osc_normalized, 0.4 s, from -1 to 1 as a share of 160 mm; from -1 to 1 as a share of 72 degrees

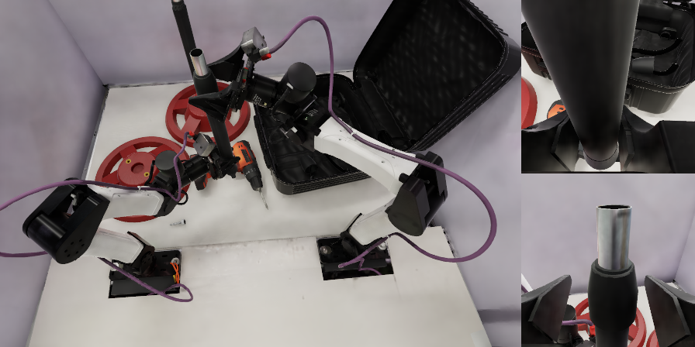R 250 63 458, 19 92 33, 98 -21 3, 81. L 266 28 170, 52 -86 1, -86 -52 1, 35. Camera -200 -33 870, 49 -2 -87, -7 -100 -2

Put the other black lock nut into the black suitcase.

[-0.002, 0.005, -0.004, -0.001, -0.004, 0.003, 0.11, 0.000, 0.000, 0.000, 0.000, 0.000, 0.000, 1.00]
